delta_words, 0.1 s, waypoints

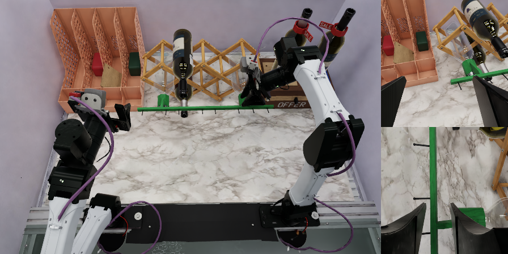R 180 715 508, -81 58 -3, 0 4 100, 31. L -218 610 418, 18 4 98, 98 -1 -18, 86. Camera 941, 0 87 49, 100 0 0

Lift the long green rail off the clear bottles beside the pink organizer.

R left 2 up 8 near 8 ccw 1 tipleft 1 close 1 L up 8 near 1 tipaway 2
